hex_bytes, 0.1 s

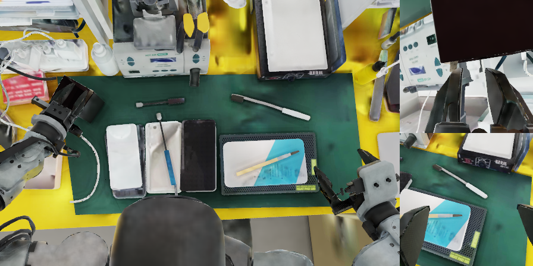R 273 671 30, -30 59 75, 94 4 35, 82. L -216 735 173, 32 49 81, -87 -18 45, 22. Camera 854, 3 99 12, 100 -3 0

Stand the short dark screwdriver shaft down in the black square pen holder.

8008008008008008000007DB82176E7C77FB7F6BAE
